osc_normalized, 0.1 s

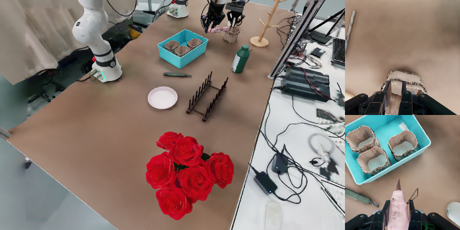R 532 -149 286, -18 17 -97, 70 72 0, 33. L 588 252 149, 1 1 -100, -100 10 -1, 20. Camera 826 -1098 776, -30 50 -81, 87 49 -2

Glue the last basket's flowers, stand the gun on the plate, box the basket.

[0.000, 0.000, 0.000, 0.000, 0.000, 0.000, 1.00, 0.048, 0.045, 0.003, 0.000, 0.002, -0.042, 0.54]
